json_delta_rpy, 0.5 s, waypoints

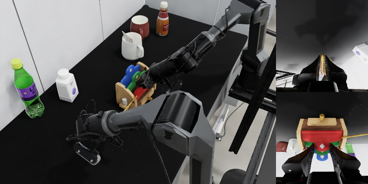R 329 -11 99, 67 -5 -74, 8 100 0, 44. L 339 220 57, 19 -53 -83, 96 -6 26, 11. Camera -2 635 787, 33 -61 -72, -88 -48 0

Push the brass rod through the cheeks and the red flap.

{"right": {"position": {"x": 0.0, "y": 0.0, "z": 0.1}, "grip": 0.40}, "left": {"position": {"x": -0.6, "y": -5.8, "z": 0.9}, "rotation": {"roll": -0.1, "pitch": -0.1, "yaw": 0.2}, "grip": 0.09}}
